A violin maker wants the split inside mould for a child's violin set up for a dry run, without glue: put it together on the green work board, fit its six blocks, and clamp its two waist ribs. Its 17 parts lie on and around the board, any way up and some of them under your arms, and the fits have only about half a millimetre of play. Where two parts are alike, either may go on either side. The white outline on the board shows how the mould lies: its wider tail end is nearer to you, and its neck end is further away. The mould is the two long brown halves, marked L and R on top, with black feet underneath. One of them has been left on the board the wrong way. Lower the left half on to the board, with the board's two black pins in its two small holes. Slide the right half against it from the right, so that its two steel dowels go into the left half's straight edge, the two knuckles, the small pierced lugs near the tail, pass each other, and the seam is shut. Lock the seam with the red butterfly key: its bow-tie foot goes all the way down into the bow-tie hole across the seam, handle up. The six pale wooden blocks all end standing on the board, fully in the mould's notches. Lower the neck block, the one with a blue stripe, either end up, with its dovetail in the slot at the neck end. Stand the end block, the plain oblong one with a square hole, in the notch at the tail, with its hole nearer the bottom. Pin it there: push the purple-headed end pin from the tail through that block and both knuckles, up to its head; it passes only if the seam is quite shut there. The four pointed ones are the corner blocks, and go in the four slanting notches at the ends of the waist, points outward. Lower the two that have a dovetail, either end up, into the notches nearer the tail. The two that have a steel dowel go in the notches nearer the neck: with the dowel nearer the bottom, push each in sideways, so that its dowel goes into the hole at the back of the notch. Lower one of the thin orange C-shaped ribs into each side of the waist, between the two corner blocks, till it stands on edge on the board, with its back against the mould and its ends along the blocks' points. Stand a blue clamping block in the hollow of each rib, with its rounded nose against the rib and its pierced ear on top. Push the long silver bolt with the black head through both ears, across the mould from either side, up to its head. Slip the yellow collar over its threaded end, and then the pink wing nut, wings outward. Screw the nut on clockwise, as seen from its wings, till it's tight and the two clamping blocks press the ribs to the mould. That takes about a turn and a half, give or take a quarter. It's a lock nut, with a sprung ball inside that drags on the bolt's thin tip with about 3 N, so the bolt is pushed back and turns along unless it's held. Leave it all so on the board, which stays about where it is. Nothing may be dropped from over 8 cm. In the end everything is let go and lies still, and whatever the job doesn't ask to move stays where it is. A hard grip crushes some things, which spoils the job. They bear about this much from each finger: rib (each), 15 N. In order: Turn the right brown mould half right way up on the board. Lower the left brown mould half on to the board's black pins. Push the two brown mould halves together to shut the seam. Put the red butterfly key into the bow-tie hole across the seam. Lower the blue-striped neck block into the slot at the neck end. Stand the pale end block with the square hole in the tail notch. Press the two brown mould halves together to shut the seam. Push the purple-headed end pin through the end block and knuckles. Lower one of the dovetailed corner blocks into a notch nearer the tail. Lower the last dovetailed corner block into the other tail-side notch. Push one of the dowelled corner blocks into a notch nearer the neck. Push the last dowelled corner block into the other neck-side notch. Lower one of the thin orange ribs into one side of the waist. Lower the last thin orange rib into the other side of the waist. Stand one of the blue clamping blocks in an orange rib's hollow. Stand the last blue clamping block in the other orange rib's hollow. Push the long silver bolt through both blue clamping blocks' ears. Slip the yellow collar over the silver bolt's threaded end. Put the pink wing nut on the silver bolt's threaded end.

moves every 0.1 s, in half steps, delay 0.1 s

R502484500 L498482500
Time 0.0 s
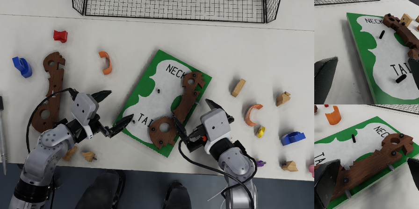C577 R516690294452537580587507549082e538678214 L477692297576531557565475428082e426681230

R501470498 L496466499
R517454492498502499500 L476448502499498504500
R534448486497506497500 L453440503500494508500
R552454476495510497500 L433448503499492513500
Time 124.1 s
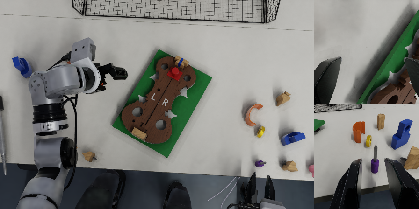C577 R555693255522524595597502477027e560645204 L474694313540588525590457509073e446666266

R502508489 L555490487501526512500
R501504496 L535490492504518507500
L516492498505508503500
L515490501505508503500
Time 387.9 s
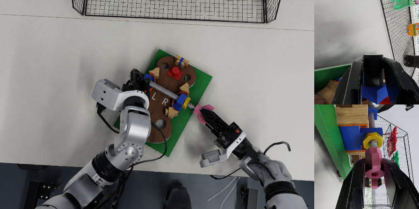C577 R521688293429501570501400502020e554657229 L483688315492559580536426557021e457680248

R481498508
R485500506
R489500505
R490500502
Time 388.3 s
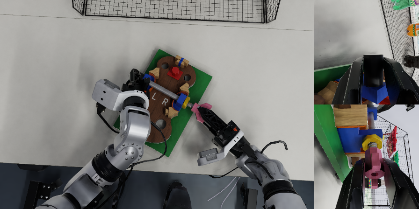C577 R520688294429501571501400502020e554657229 L483688315492559580535426557021e457680248

R490500502
R490500502
R490500502
R492500502
hold
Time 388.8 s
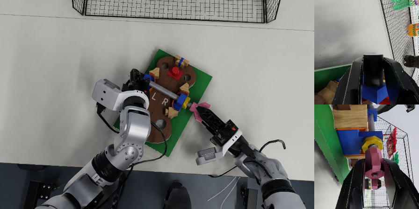C577 R519688294429501571501400502020e554657230 L483688315492559580535426557021e457680248

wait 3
R500500500485500508490 L501500498
R500500500473500517490 L503500497
R502500500475502514490e502496500 Le500500502
R500500500473502517490 L505500497
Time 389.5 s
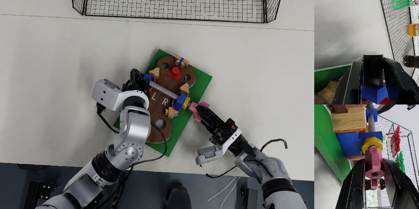C577 R519688294429504570507401512020e554656230 L483688315492559580535426558021e457680248

R499500502467502518490 L505500497
R498502500460502524490 L505500497
R498502500458500524490 L507500496
R498502500459500526490 L507500496
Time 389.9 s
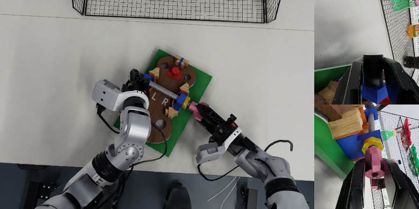C577 R519688295429510569518407532020e554656230 L483688315492559581535426558021e457679248

R498502500459500526490 L507500496
R498502500459502526490 L508500498
R498502500458502524490 L508500498
R498502500458502524490 L508500498
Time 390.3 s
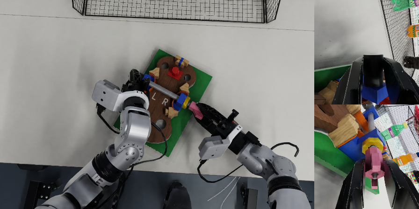C577 R519689295427516567529419551020e554655231 L483688315491559580535426558021e457679248

R498502500458502524490 L507500496
R500502500458502524490 L508500498
R500502498458502524490 L508500498
R498502500457502526490 L507500496
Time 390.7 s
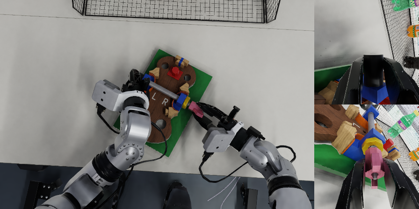C577 R519689295424522562540441570020e554654232 L483688315491559580535426558021e457679248

R498502500457502526490 L507500496
R498502500457500526490 L508500498
R498502499458502524490 L508500498
R498502500458502524490 L507500496
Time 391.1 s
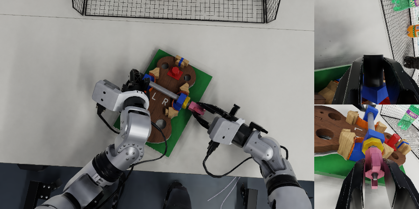C577 R518689295421526556547466582020e554653232 L483688315491559580535426558021e457679248

R498504499458502524490 L505500497
R498502500456500525490 L506500499
R498502500456500525490 L508500498
R498502500456500525490 L505500497
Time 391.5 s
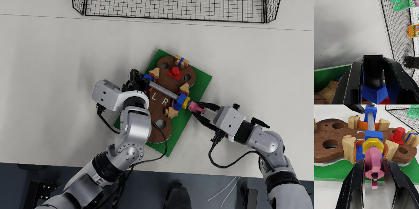C577 R518689294417528549550494587020e554652234 L483688315491559580535426558021e457679248

R498502500458502524490 L505500497
R498502500458502524490 L508500498
R498502499456502525490 L508500498
R498502499456502525490 L507500496
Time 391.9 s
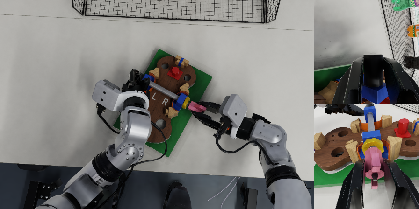C577 R518689294414527543549521585020e553652236 L483688315491559580535426558021e457679248

R498502499456500525490 L505500497
R498502500458500524490 L505500497
R498502500458500524490 L507500496
R498502500471502515490 L505500497
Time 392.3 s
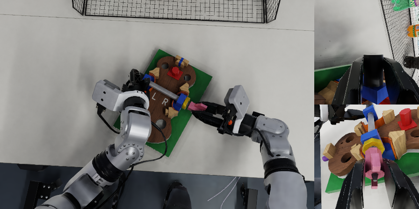C577 R518689294411525537545545578020e551652239 L483688315491559581535426558021e457679248

R500502500485502508490 L505500497
L507500496
L505500497
L506500499
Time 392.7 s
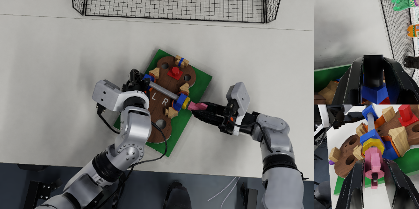C577 R518689294410523536543554573020e550652240 L483688315491559581535426558021e457679248

L508500498
L505500497
L505500497
L504500499
L500500502
L500500502498502500514
L500500500498502499513
L498498500500500498509
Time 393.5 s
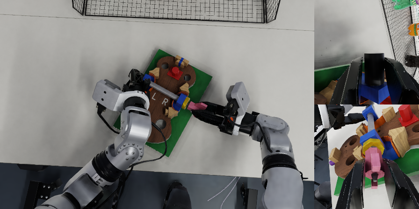C577 R517689294409523536542554573020e549652240 L483689314492561579537429559033e457679248

L499492504
R504500499 L499492504
L497492505
R504500499514500491490 L497492505
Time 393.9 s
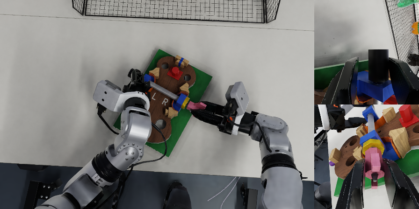C577 R517689294409523536542554573020e550652240 L483689314492561579537428559033e457680248

R504500499529500483490 L499492504
R502500500540500478490 L501494504
R500500500544500475490 L500496502
R502498501544500475490
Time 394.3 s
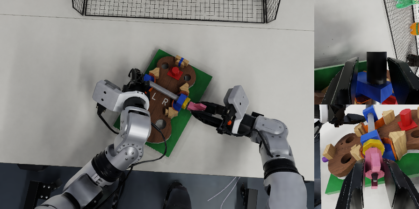C577 R517689294412525540547535581020e552652237 L483689314492560579536427559033e457679248

R502498501544500475490
R502498500544500477490
R502498500544500475490
R502498500544500475490
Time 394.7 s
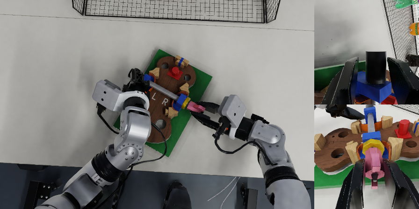C577 R517689294416527547550507586020e553652234 L483689314492560579536427559033e457679248

R502498500544500475490
R502498500544500477490
R504498499542500476490
R504498499542500476490
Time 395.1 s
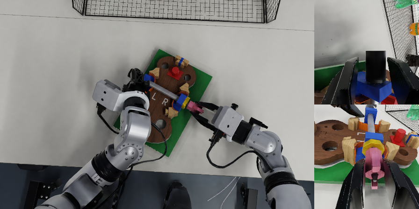C577 R517689295419526553550482585020e554653233 L483689314492560579536427559033e457679248

R503500497544500475490
R503500497544500475490
R503500497544498475490
R503500497542498476490
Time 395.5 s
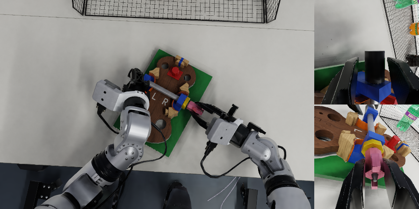C577 R518689295423523560544451576020e554654232 L483689314492560579536427558033e457679248

R503500497542500476490
R503500497542500476490
R501500498542500476490e499514488
R503500497542500476490e499516486
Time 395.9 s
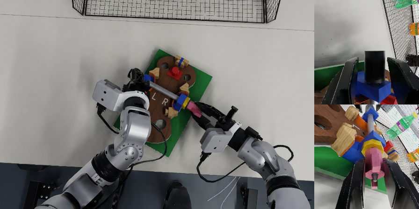C577 R518689295426519564536431563020e554655231 L483689314492560580536427558033e457679248

R504498499542500476490
R502498500527500483490
R502498500515500492490
L500500500500500500476
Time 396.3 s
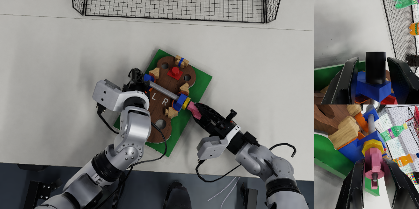C577 R518689295427514567527416547020e554657230 L483689314492560580536427558033e457679248

L500500500500500500476
L500500500500500500486
L500502500500500500489
L500502500500500500489
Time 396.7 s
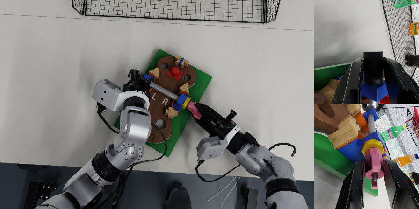C577 R518689295427514567527415546020e554657230 L483688314493560580536427558022e457679248

L498502500500500500489
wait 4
R500500500485500508490 L501502498
R500500500471500515490 L503502497
R499500502460500524490 L503502497
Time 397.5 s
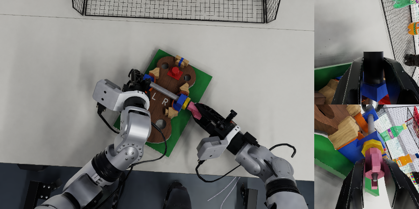C577 R518688295427515566530420551020e554657230 L483688314493559580536427558022e457679248

R499500502473500517490e499498504 L503502497e502500500
R497500503473502517490 L503502497
R497500503467500518490 L503502497
R497502503458500524490 L503502497
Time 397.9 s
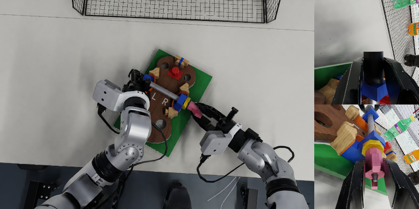C577 R518689295425519563538434565020e554656230 L483688314493559580535426558022e457679248

R497500503456500525490
R497500503456500525490
R496500501456500525490
R496500501456500525490
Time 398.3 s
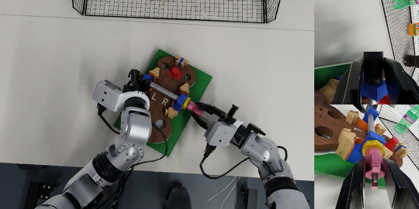C577 R518689295422523558544455577020e554655231 L483688314492559580535426558022e457679248

R496500501456500525490
R496500501456500525490
R496500501457500526490
R496500501455500527490
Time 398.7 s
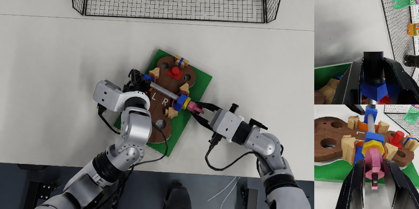C577 R518689294419526552550485585020e554654232 L483688314492559580535426558022e457679248

R494500501455500527490
R494500501454500525490
R494500501456500525490
R494500499456498525490
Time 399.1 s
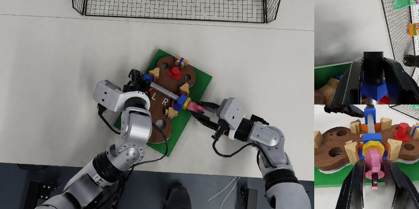C577 R517689294415526546550510586020e553653234 L483688314492559580535426558022e457679248

R494500499455498527490
R494500499455498527490
R494500499455500527490
R494500499454500525490
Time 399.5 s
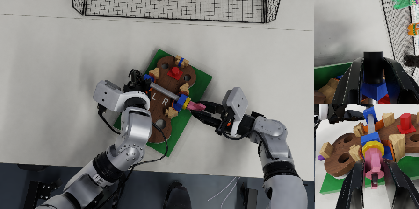C577 R517689294411524539546541579020e551653238 L483688314492559580535426558022e457679248

R494500499454500525490
R494500499454498525490
R494500499469498517490
R498500499485498508490
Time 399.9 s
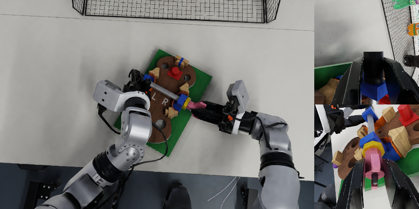C577 R517689294408521534539562568020e548654241 L483688314492559580535426558022e457679248

R496498499
R494498499
R494500499
R494500499
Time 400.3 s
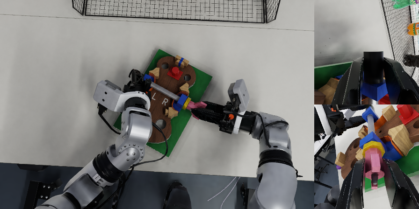C577 R517689294408520533538565566020e547654243 L484688314492559580535426558022e457679248

R494500501
R494500499
R496500501
R496500501
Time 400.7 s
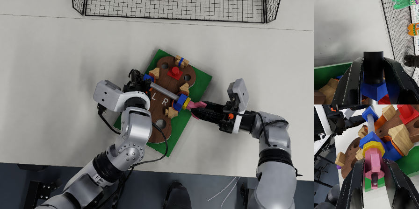C577 R517689294408520533538565565020e546654243 L483688314492559580535426558022e457679248

hold
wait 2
R498500500 L496500501
R500500500 L495500503
L495500503500500500514
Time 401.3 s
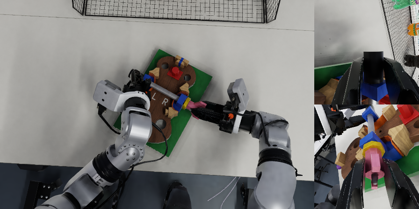C577 R517689294408520533538566565020e546654243 L483688314492559580536426558022e457679248

L495500503498500500513
L493498504500498498509
R504500499 L493494504
R504500499 L493492506503496497500
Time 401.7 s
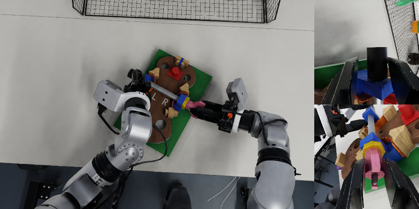C577 R516689294408520532537566566020e546654243 L484689314493561579538429559033e457679248

L493492506505496497500
R502500500514502491490 L493494506503496497500
R502500500529502483490 L495494505
R500500500540500478490 L497496503
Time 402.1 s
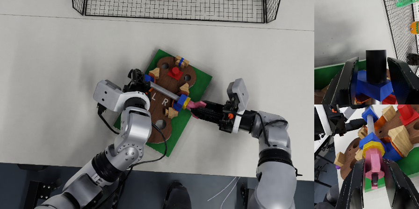C577 R517689294408521534539562568020e547654242 L483689314493560579537428558033e457679248

R499500502544500475490 L499496502
R499500502544500475490 L499496502e506502492
R499498502544502475490 Le506502492
R500498502542500478490
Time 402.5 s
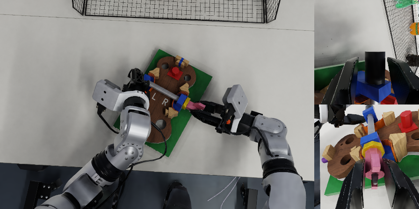C577 R517689294411525539546538580020e551653237 L483688314493560579536427559033e457679248

R500498500542500478490
R500500502544500477490
R500498500544502475490
R500500500544502475490
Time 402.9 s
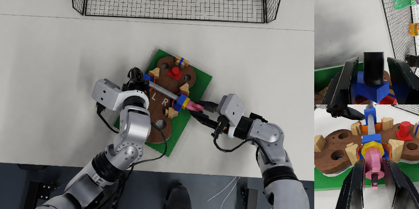C577 R516689295415526546550507587020e553653234 L483688315492560580536427558033e458680247

R502500500542500476490
R502500500542500476490
R502500500542500476490
R501500498542500476490
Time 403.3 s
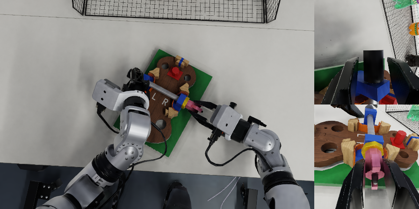C577 R516689295419526553549478585020e554654232 L483688314492560580536427558033e458680247

R501500498542500476490
R503500497542500476490
R503500497542500478490
R501500498542500478490
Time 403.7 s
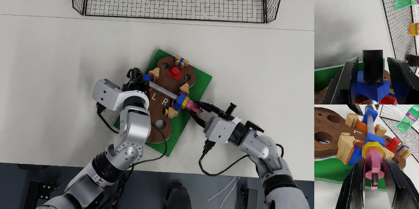C577 R517689295423523559544451576020e554655231 L483688314492560580536427558033e458680247

R501500498542500478490
R501500498542500476490e497514488
R501500498542500476490e497516488
R502498500527500483490
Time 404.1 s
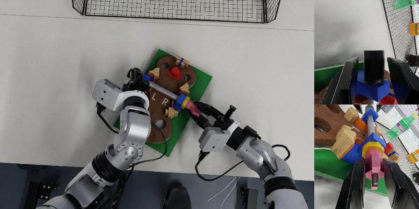C577 R517689295425518564537431563020e553656231 L483688314492560580536427558033e458680247

R502500500514500491490
L502500500500500500476
L502500500500500500476
L500500500500500500486
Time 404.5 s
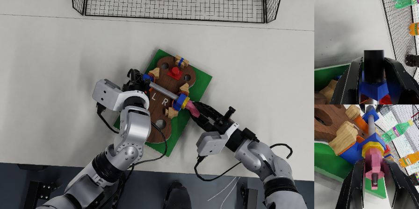C577 R517689295426517565532424556020e553657230 L483688314492560580536427558023e458680247

L500502500500500500488
L500502500500500500488
L500502500500500500488
hold
